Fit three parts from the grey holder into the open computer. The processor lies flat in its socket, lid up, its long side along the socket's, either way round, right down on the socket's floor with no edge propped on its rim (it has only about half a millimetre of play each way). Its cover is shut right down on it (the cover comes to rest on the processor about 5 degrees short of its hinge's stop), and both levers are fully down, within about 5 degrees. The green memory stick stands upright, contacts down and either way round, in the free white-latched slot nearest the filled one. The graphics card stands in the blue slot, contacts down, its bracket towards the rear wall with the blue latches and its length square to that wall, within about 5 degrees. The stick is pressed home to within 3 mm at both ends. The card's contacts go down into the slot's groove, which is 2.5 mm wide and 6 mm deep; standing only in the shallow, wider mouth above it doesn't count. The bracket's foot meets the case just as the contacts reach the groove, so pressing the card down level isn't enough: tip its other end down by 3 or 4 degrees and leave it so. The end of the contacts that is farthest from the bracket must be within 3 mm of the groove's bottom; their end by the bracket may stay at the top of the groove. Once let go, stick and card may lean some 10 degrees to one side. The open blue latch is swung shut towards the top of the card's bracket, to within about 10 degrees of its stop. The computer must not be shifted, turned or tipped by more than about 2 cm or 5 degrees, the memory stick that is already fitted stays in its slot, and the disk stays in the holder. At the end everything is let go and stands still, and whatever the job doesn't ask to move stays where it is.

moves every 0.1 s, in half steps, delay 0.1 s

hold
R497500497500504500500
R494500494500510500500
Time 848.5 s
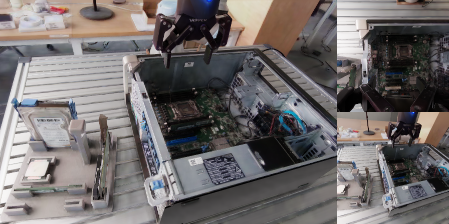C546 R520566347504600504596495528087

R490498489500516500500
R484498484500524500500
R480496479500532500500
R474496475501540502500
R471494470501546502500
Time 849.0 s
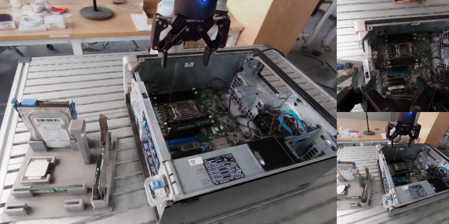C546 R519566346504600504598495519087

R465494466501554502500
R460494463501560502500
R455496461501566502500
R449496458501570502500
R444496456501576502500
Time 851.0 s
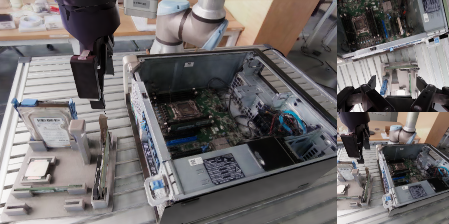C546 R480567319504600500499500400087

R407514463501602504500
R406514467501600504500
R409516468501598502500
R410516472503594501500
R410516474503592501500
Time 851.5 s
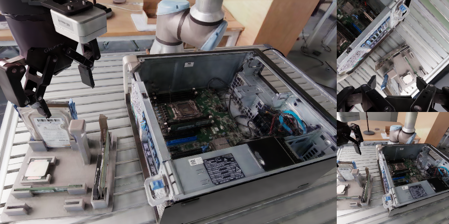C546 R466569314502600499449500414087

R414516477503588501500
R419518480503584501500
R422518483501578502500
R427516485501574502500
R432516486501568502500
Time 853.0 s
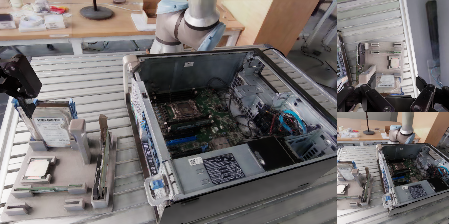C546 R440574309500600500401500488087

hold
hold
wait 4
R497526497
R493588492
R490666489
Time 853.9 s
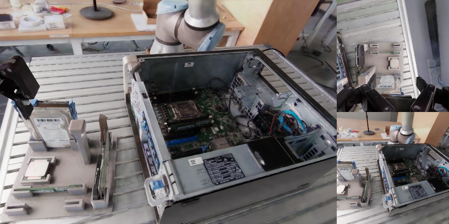C546 R440575308500600500401500490087

R495736493
R497702497
R506708506
R510670511
R508624512
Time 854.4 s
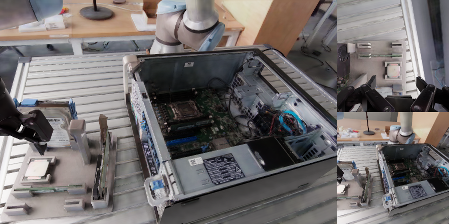C546 R439606307500600500401500490087

R507580508
R505544507
R503522503
R503510501
R501506502
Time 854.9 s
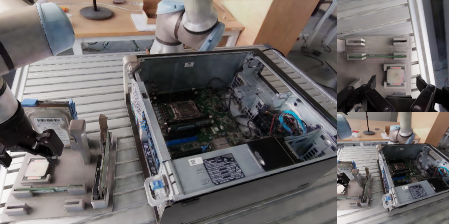C546 R440615308500600500401500490087

hold
hold
hold
hold
hold
R500502500500500500479
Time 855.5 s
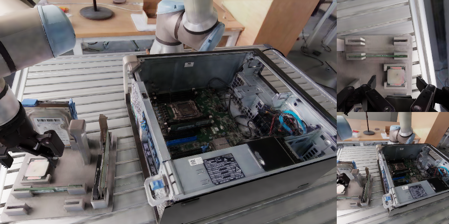C546 R440616308500600500401500489087

R500504500500500500479
R500508500500500500479
R500510500
R500510500500502500491
R500510500
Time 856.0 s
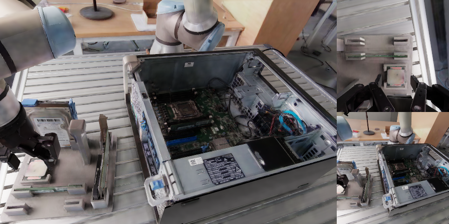C546 R440617308500600500401500489066

R500510500
R500508500500502500485
R500508500500500500486
R500508500500500500486
R500508500
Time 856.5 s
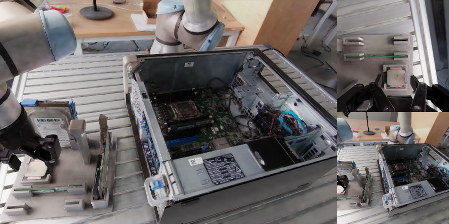C546 R440618308500600500400500490061

R500510500
R500510500
R500510500
R500508500
R500508500
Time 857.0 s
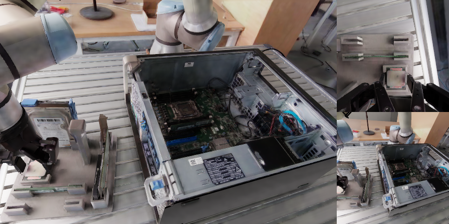C546 R440619308500600500401500490052

R500506500
R500504500
hold
hold
hold
R500502500500500500479
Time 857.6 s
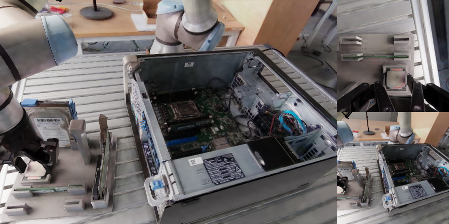C546 R440620308500600500401500490052

R500500500500500500479
R500500500500500500479
hold
R500500500500500500490
R500500500500500500490
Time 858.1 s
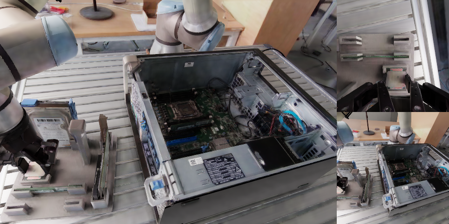C546 R440620308500600500401500490042

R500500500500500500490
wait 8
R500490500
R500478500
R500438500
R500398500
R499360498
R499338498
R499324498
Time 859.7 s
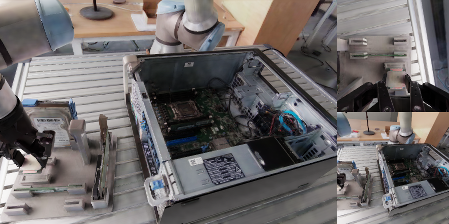C546 R440611309500600500401501490042

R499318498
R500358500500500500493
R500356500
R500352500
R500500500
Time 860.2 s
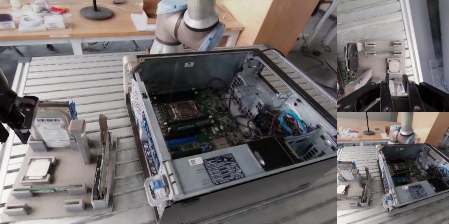C546 R440587308501600500401501490032

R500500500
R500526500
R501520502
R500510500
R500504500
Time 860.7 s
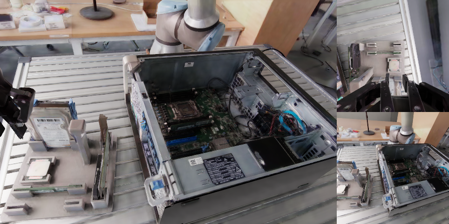C546 R440585308500600500401500490032

hold
hold
hold
R500512500500500500514
R500524500500500500514
R500536500500500500514
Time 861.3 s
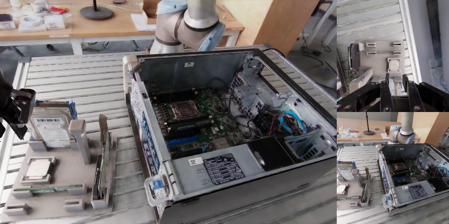C546 R440586308500600500401500490032

R503542501500500500514
R503546501
R503548501
R502548499
R502540499
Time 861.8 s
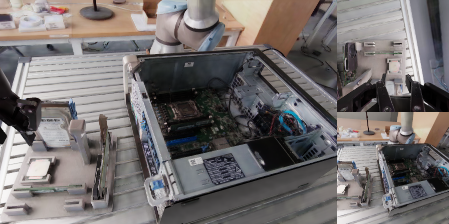C546 R440592309500600500401500490046

R502540499500500500508
R502540499500500500508
R502544499500500500508
R502546499500500500508
R503548501
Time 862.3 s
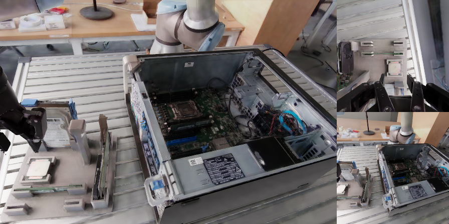C546 R440599309500600500401500490053

R503548501
R503546501
R502538499
R502536499
R502534499
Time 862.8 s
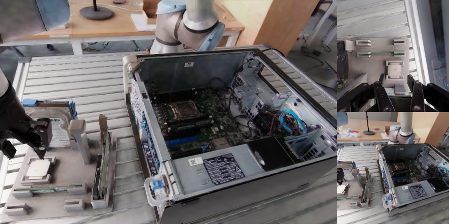C546 R440605309500600500400500490053

R502532499
R502530499
R502528499
R502524499
R502522499
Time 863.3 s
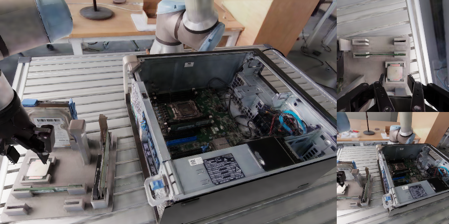C546 R440610309500600500400500490053

R502520499
R502518499
R502518499
R502516499
R502514499
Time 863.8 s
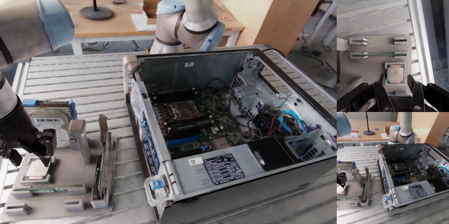C546 R440613309500600500400500490053

R502512499
R502510499
R502510499
R502510499
R502508499
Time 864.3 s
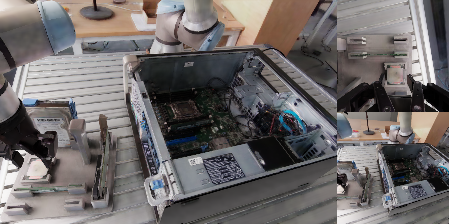C546 R440615309500600500400500490053

R502508499
R502508499
R502508499
R502508499
R502508499
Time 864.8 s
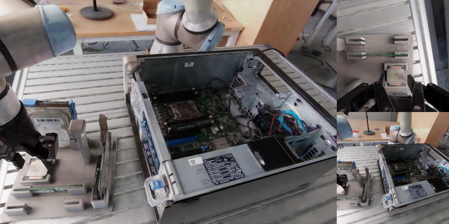C546 R440616309500600500400500490053

R502508499
R502508499
R502506499
R502504499
hold
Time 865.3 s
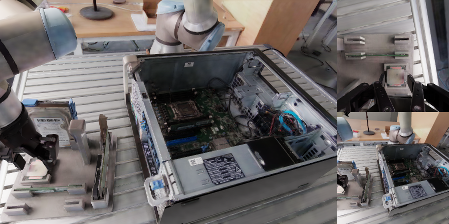C546 R440617309500600500400500490053

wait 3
R502502499
R501504497
R499506498
R499506498
R500508500
R500506500
R500506500
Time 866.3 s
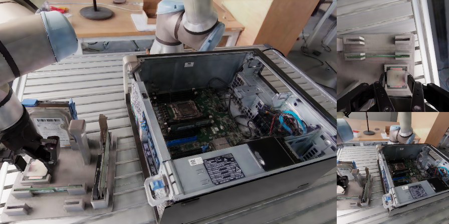C546 R441618309500600500401500490053

R500506500
R500506500
R500508500501502502500
R497508499
R497506499
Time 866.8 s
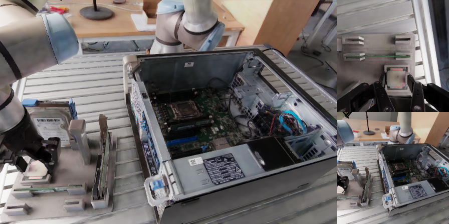C546 R441619309500600500400500490053

R498504501
hold
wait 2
R500502500
hold
R500502500500500500478
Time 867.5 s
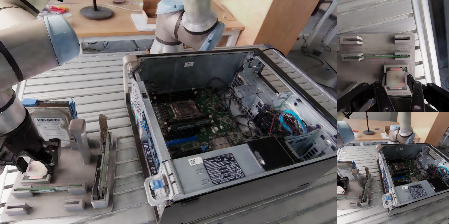C546 R440620309500600501400500491053

R500500500499500498478
R500500500500500500478
hold
R500500500500500500489
R500500500500500500489
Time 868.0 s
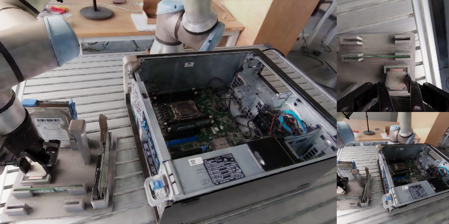C546 R440620309500600501400500491042

R500500500500500500489
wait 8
R498496501
R497494499
R497486499
R497478499
R497456499
R497436499
R497404499
R497380499
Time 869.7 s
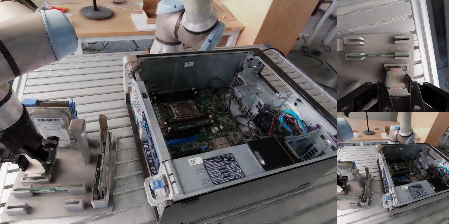C546 R441617309500600501400500491042

R497360499
R497348499
R497342499
R498340501
R500338500
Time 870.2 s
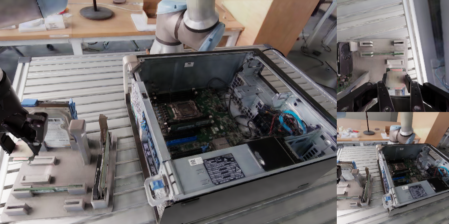C546 R440597308500600501400500491042

R500338500
R500374500
R500412500
R500446500
R500470500
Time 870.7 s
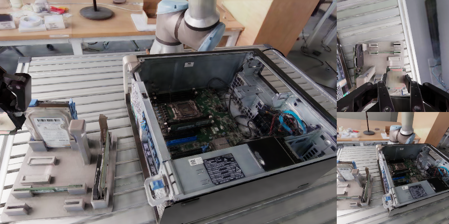C546 R440577308500600501400500491042

R500482500
R500490500
R499496498
hold
hold
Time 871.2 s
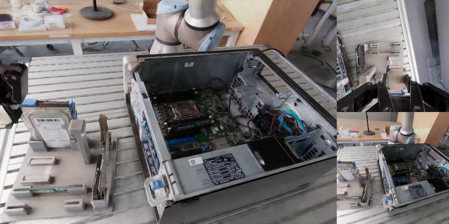C546 R440574308500600501400500491042

R500504500
R500504500
R500504500
R500506500
R501504502
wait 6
R503498501
R512496504500506500490
R529492509500512500490
R550486515500522500490
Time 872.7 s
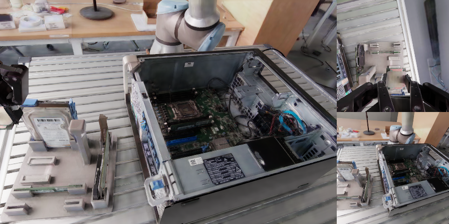C546 R441575309500600501400500491042

R571478522498530501490
R591474530498538501490
R609472538499546503490
R623470548499552503490
R636472556499558503490
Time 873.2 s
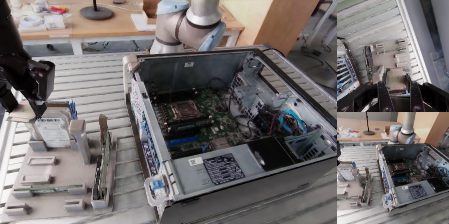C546 R451572312500600501400500508042

R646474568499564503490
R652476576499568503490
R657480585499572503490
R657486593499574503490
R658492600500576500490
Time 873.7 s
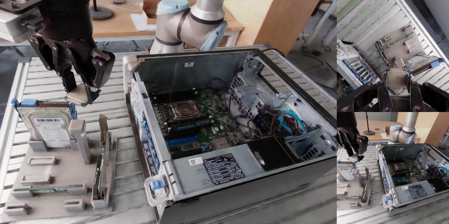C546 R473569323499600501408499540042

R653498604500576500490
R647504608500576500490
R639510608498574501490
R631516609498572501490
R621520604498568501490
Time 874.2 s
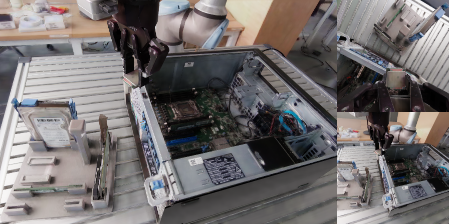C546 R496569338499600502431498572042

R609522600498562501490
R595524592500556500490
R581524582500550500490
R569522571500542500490
R554518557500534500490
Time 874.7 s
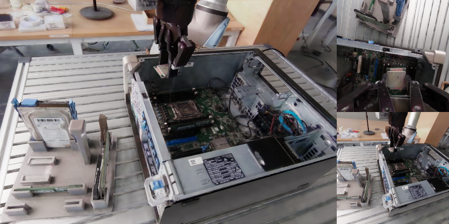C546 R511572353500600502457498590042

R540512541498526501490
R524508526498516501490
R513504514498510501490
R508500506
R505500502
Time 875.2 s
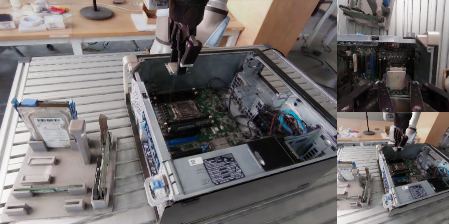C546 R517574359500600502469498595042

hold
hold
hold
hold
hold
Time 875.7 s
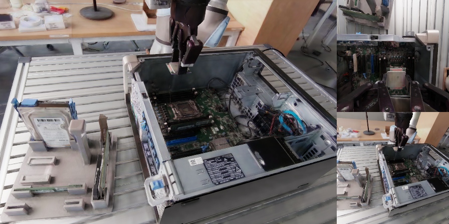C546 R517574359500600501470499595042

hold
R502510499
R509542497
R520586497
R537632502
R549668513
R560688528
R566688543
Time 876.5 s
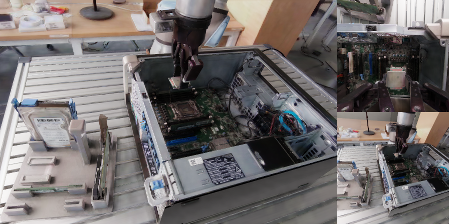C546 R521588359499600501469499595042

R562668550
R550630546
R533586535
R521550523
R511526513
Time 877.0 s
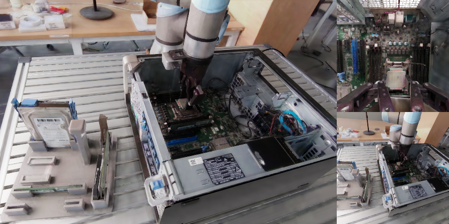C546 R529611365499600501469499595042

R505512507
R501506504
R501504502
hold
hold
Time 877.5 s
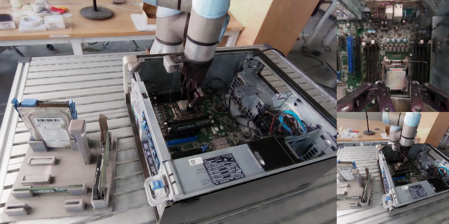C546 R530613366500600501469499595042

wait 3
R500500500
R500502500
R500504500
R500506500
R500508500
R500508500
R500508500
R500508500
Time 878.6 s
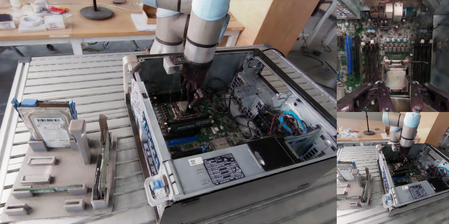C546 R530614366500600501469499595042

R501508502
R501510502
R501508502
R500506500
hold
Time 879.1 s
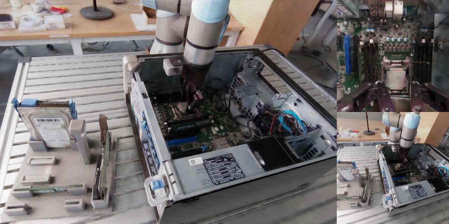C546 R530615366500600501469499595042

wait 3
R501502502
R501504502
R501504502
R500506500
R500506500
R500506500
